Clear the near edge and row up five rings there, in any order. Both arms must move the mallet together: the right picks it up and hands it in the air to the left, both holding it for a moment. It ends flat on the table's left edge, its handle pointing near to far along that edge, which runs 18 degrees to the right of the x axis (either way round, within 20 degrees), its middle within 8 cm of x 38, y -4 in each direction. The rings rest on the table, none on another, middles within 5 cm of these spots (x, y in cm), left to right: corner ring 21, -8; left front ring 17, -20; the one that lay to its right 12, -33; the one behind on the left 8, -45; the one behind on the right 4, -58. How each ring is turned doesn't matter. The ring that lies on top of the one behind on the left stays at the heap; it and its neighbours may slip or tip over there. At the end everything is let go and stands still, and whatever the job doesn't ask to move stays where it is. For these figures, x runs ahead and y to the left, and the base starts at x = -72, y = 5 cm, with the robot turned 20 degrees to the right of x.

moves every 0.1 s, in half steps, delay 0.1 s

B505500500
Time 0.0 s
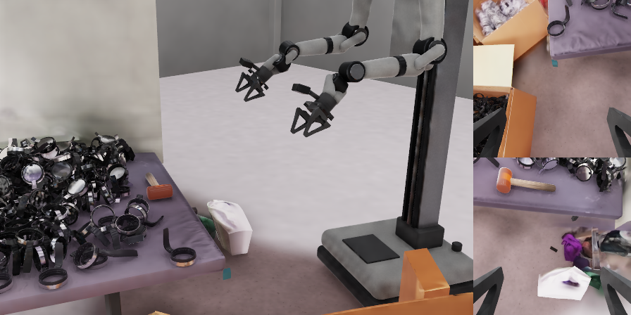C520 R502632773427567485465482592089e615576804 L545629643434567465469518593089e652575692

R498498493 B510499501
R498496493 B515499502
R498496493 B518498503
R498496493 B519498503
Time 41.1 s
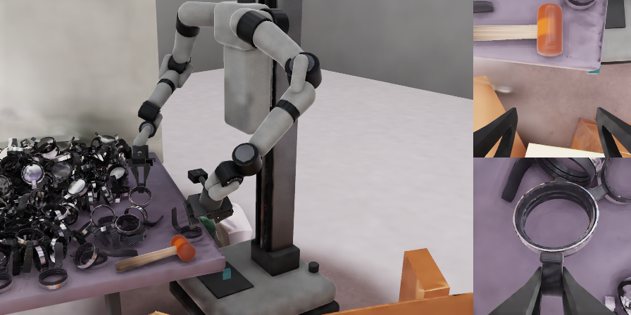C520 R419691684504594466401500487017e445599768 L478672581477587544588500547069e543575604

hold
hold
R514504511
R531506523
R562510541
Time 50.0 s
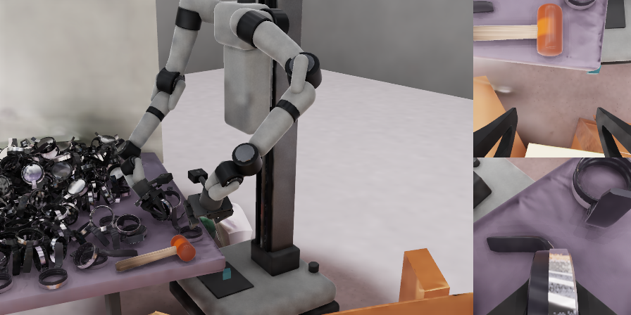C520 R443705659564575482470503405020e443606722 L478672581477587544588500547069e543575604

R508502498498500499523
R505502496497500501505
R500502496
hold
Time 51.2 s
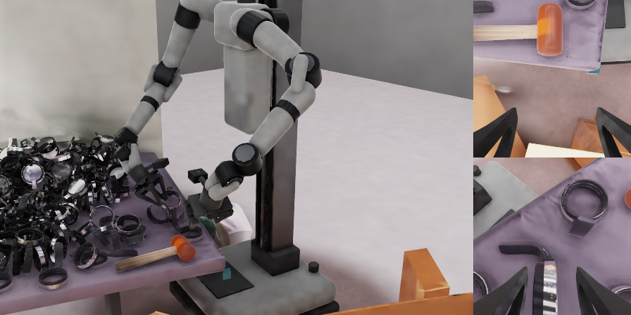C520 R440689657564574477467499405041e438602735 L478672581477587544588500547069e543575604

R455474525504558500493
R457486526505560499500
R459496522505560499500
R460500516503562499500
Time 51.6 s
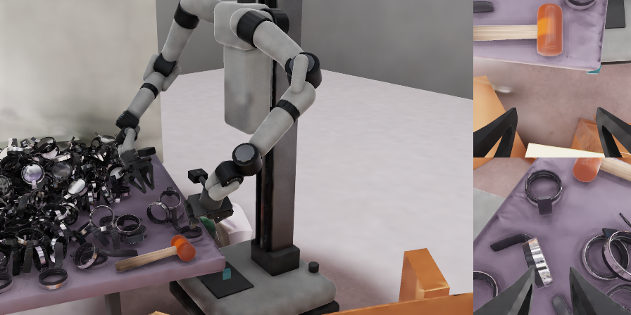C520 R429682659549575455432500426032e436597751 L478672581477587544588500547069e543575604

R459504515503562499500
R455508517504562498500
R450508514503562499500
R453508512501560498500
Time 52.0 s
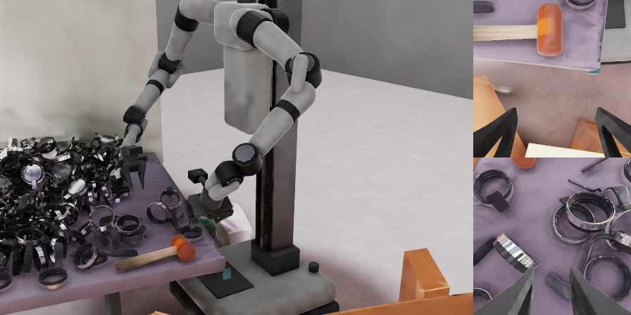C520 R419682661524576439407501464032e439597760 L478672581477587544588500547069e543575604

R458510512501560498500
R457512514501562498500
R459512510501562498500
R460514509502560497500
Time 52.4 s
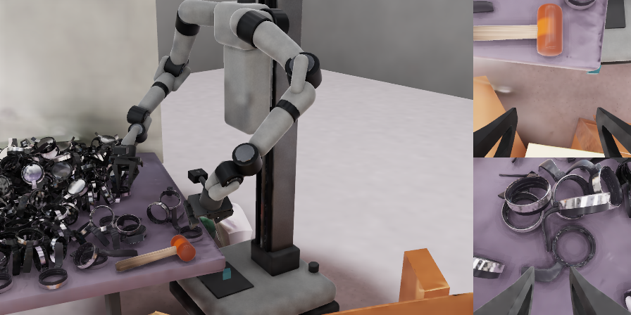C520 R408683664497576435400499503032e443601763 L478672581477587544588500547069e543575604

R468508499499554497500
R468506499499552497500
R481506500498538496500
R492506498498524496500
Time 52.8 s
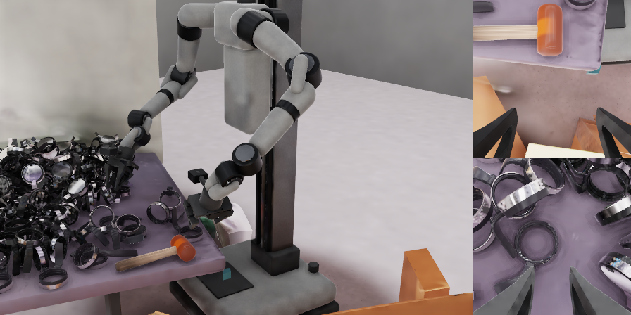C520 R397684667469577444411498547032e450609759 L478672581477587544588500547069e543575604

R498506499499512497500
R501504498e513512494
R503504499e511510497
R507506500
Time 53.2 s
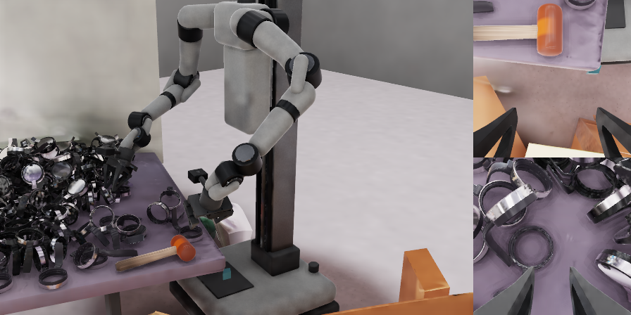C520 R395684667465577446416499554032e453612757 L478672581477587544588500547069e543575604

R508502495
R505500496
R504502498
hold
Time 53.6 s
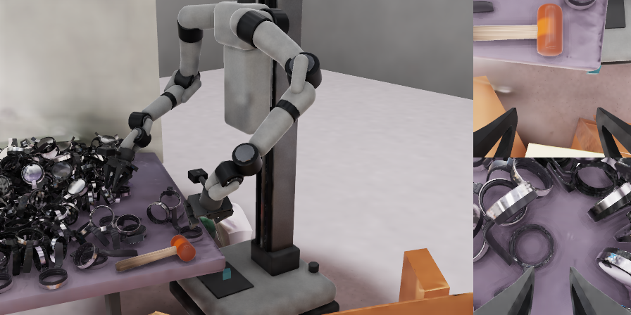C520 R396685667465577446416500554032e454612757 L478672581477587544588500547069e543575604

hold
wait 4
R492520490
R485538482
R479552473
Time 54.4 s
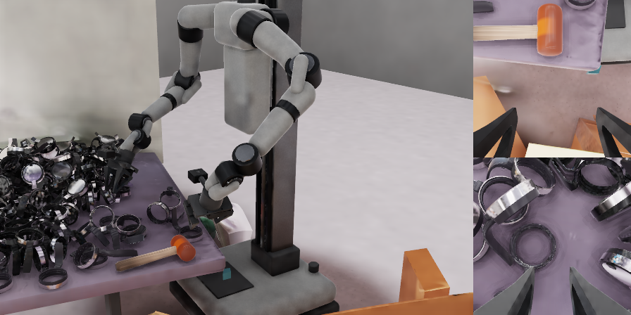C520 R396686666466577446416500554032e454613756 L478672581477587544588500547069e543575604

R471550462499498502500
R475534464
R477530465
R474540469
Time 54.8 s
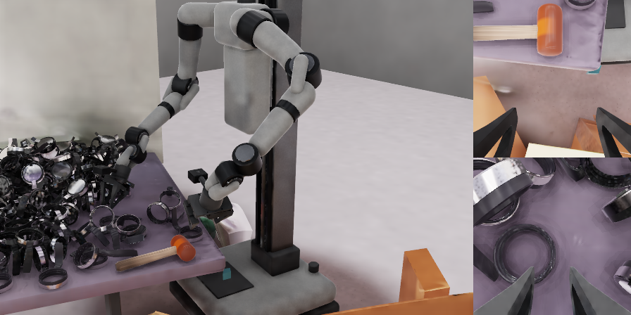C520 R393699661467579448415500553032e452614744 L478672581477587544588500547069e543575604

R480540474
R484530476
R485524477
R486522480
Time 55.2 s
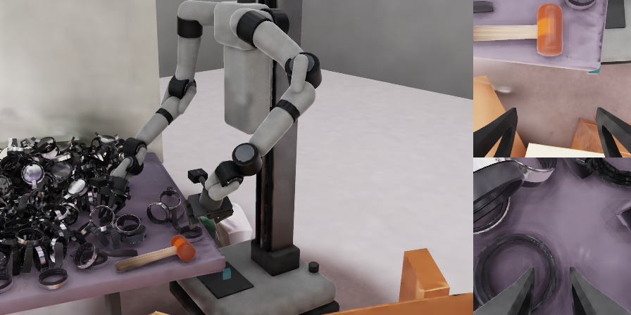C520 R390708658467578447415500553032e451614733 L478672581477587544588500547069e543575604

R491512488499500502468
R497504498499500502468
R496500500499500502483
R496500500499500502489
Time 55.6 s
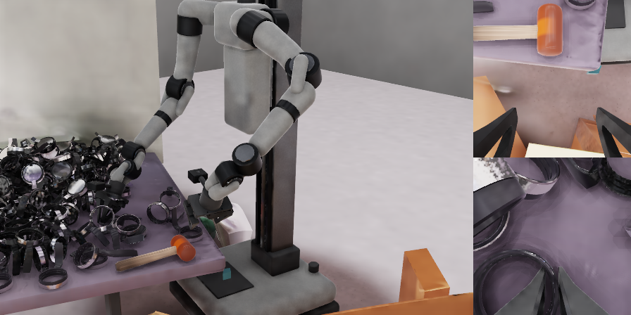C520 R389709654467577446415500553011e450613727 L478672581477587544588500547069e543575604

R495500501499500502489
R495500501499500502489
R495484504
R495470509
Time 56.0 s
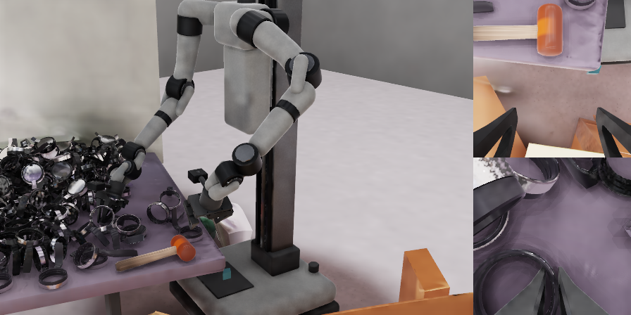C520 R389709654466577446415500553011e450613728 L478672581477587544588500547069e543575604

R495462516
R494460522
R500452531
R500440535
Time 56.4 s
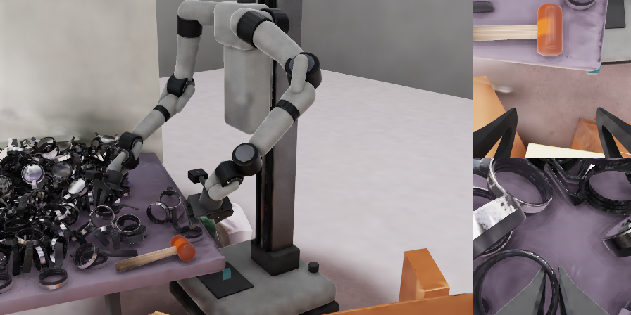C520 R387700655466576444415500552011e450614736 L478672581477587544588500547069e543575604

R498450531e505500550
R498468527e506502534
R506494517
R507500504
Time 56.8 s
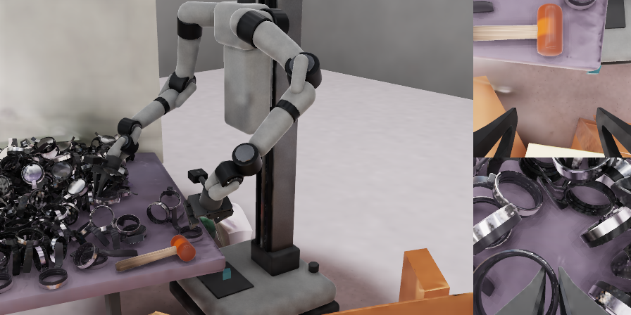C520 R386689660466576445415499553011e450613746 L478672581477587544588500547069e543575604

R503504502
R505504503
R504504500
R504504500
R502504501
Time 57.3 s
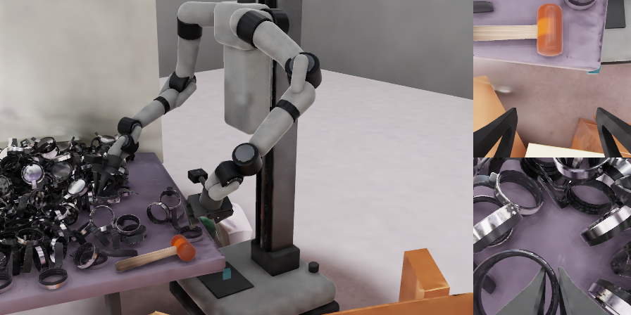C520 R387689661466576445415500553011e450613747 L478672581477587544588500547069e543575604

hold
hold
R512500519502494501490
R524498538500486500490
R541500576501476498490
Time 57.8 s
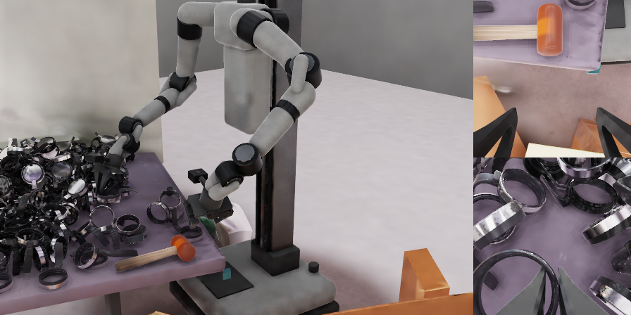C520 R388688662467576445414499550011e450612751 L478672581477587544588500547069e543575604

R555500603503466499490
R564500620503460499490
R567498626503458499490
R565498629502456501490
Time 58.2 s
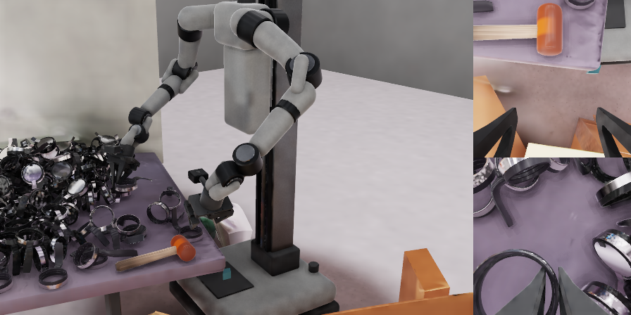C520 R400686681481577439404499528011e450602771 L478672581476587544588500547069e543575604

R561500632502456501490
R545508639503456499490
R528510640503454499490
R503520644503454502490
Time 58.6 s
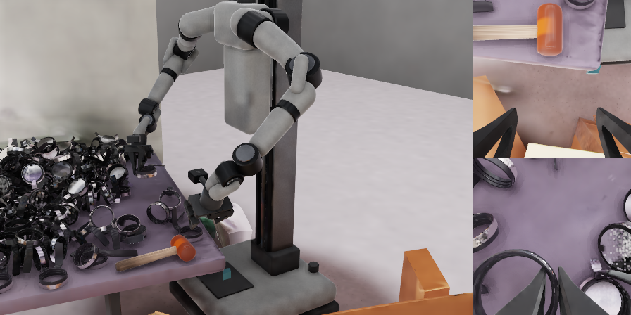C520 R412686706502576435400501497011e449586786 L478672581477587544588500547069e543575604

R489526643504454500490
R483532630504458500490
R482534613500462500490
R491548569497474498490
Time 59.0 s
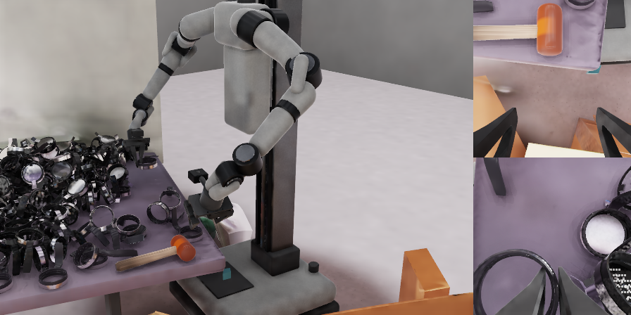C520 R408691736521578441406500467011e449585787 L478672581477587544588500547069e543575604

R498562538498484499490
R501556498496490500490
R500552481496496500490
R495540481
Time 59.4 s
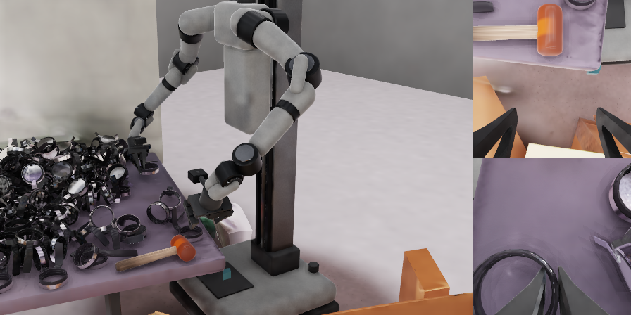C520 R409702747527578444409502458011e451599778 L478672581477587544588500547069e543575604

R496530479
R501514475494498499490
R502506489 L500506500
R501500498500496500525
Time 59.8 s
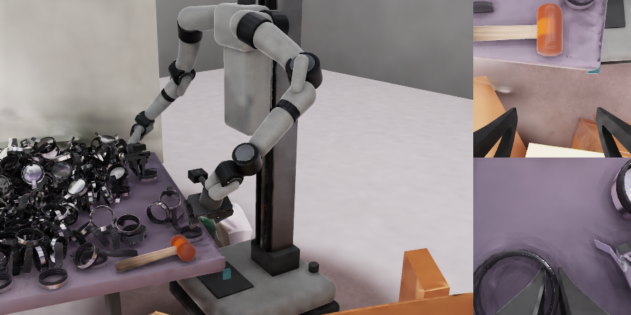C520 R408708745527577442409501458011e448607766 L478672581477587544588500547069e543575604

R501498498500496500525
R497498501500498500519
R493498503
Re503498511
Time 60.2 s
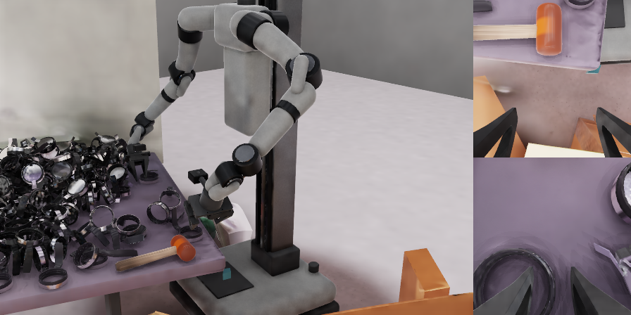C520 R408708744527577442409500458034e448607766 L478673581477587544588499547069e543575604

R506502501e505498512
R504502500e501498510
R504504500
hold
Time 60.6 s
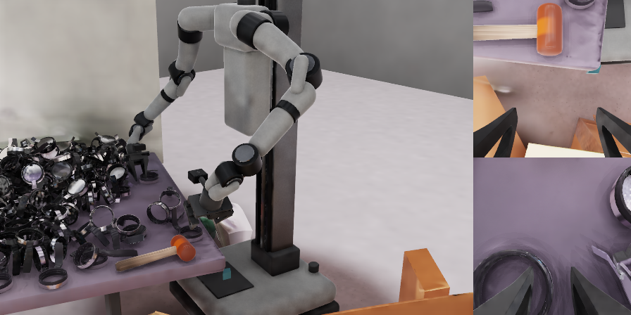C520 R408707743528577442410500456034e448607766 L478673581477587544588499547069e543575604

hold
R496482507
R495466513
R492444514505498503492
R492434505509498505492
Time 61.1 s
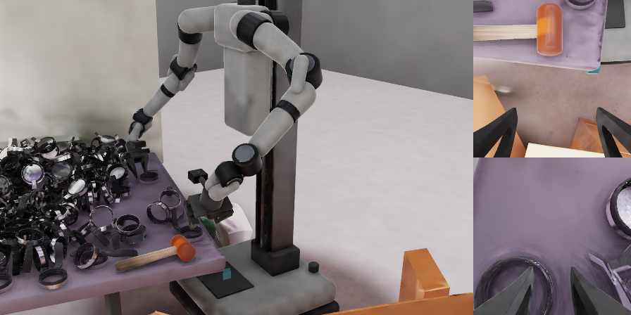C520 R408704742530575441410501456034e449603772 L478673581477587544588500547069e543575604

R509424466512492507500
R513420443515492509500
R522434411513490510500
R515454404517490510500
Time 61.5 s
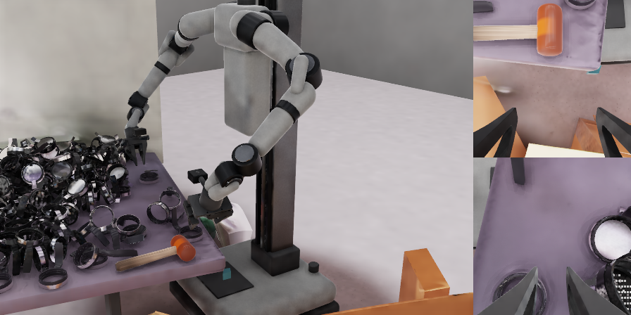C520 R410687733527582449412500453026e446582787 L478673581477587544588500547069e543575604

R515476384514490511500
R517490373512490512500
R524502370510490511500
R527502365509488508500e509582454
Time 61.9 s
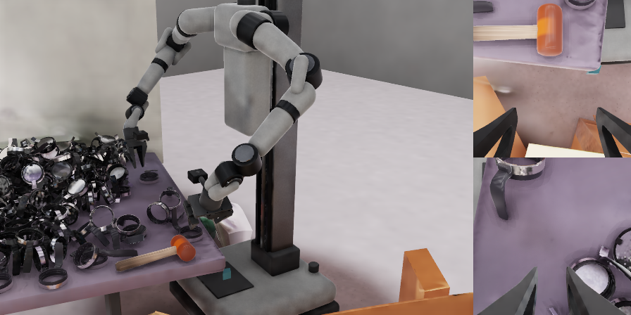C520 R413684712523589461415499447026e443581784 L478673581477587544588500547069e543575604

R526500362509490508500e506588439
R521498359508492510500
R521496359507490509500
R518494360508490510500
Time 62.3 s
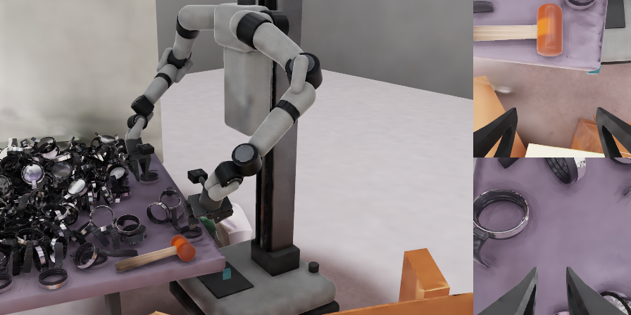C520 R420686686521593471419500441026e444597772 L478673581477587544588500547069e543575604

R516496363510492511500
R516494359507490511500
R515492372508492510500
R513492384507494509500
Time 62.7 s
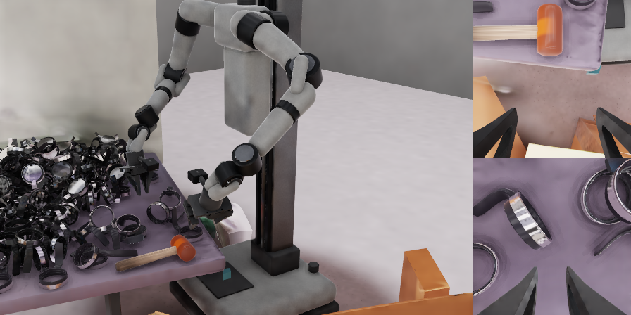C520 R424687664517596480423501436026e443606753 L478673581477587544588500547069e543575604

R509492415505494508500
R507492441504496505500
R501494470
R495500492
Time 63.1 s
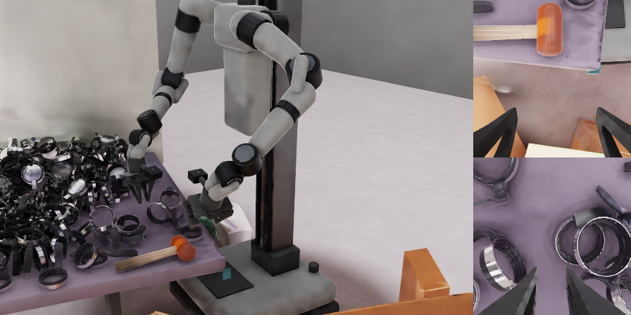C520 R427686645514598484426500433026e443608735 L478673581477587544588500547069e543575604

R496502500
R495500501
R495500501
hold
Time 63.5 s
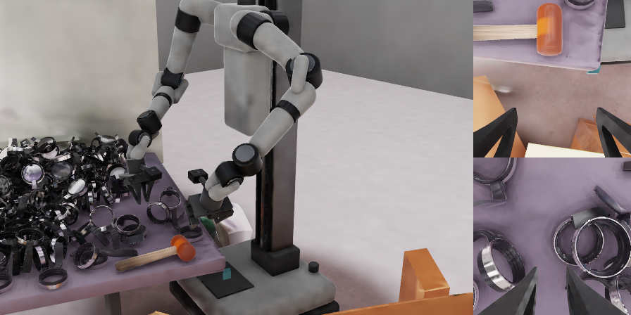C520 R427686645514598485426500433026e443607734 L478673581477587544588500547069e544575604

hold
hold
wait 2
R501520498
R503538495501500503500
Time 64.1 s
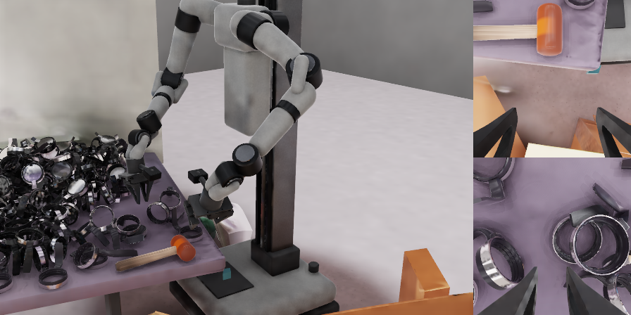C520 R427686645514598485426500433026e442607734 L478673581477587544588500547069e544575604

R504560493502498504500
R510568483501498503500
R508544486
R510532487
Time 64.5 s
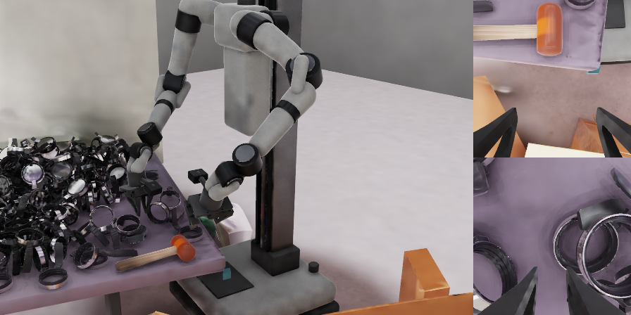C520 R426698646511599490425501433026e445609728 L478673581477587544588500547069e544575604

R504536486497498501500
R503540488
R510540492
R511534490
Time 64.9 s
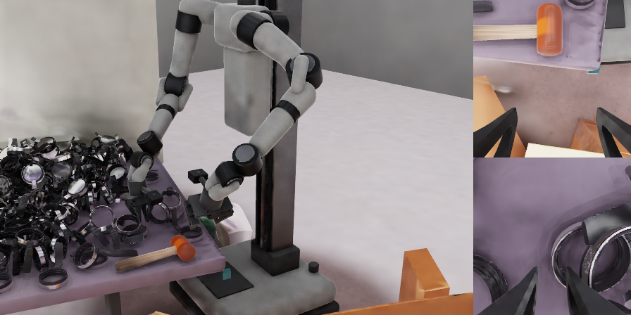C520 R426704645510599490426501433026e447610724 L478673581477587544588500547069e544575604

R508530491
R506518490497500501474
R505506491497500501474
R504502493497500501488
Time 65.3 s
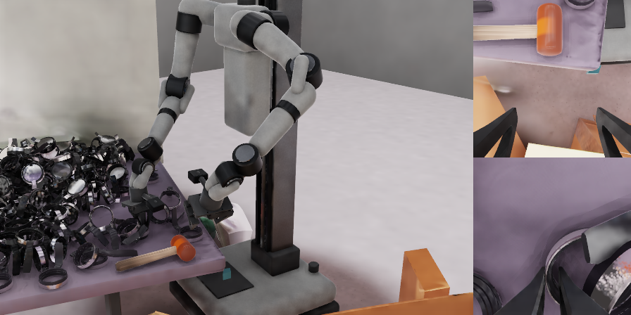C520 R427709644510599490426501433009e449611720 L478673581477587544588500547069e544575604

R502504497498500499495
R501504498498500499495
R501504498497500501495
R516496500
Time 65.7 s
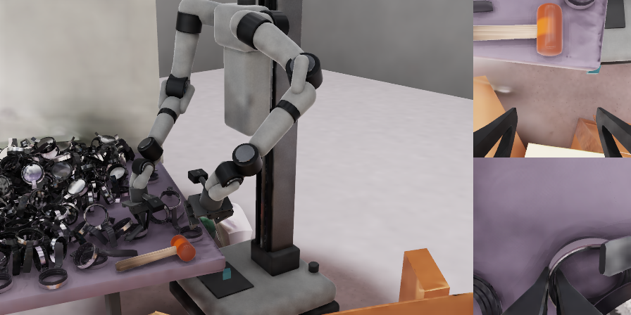C520 R427709644511599490426501433006e449611719 L478673581477587544588500547069e544575604

R531490507
R538486511
R537490520
R539488521
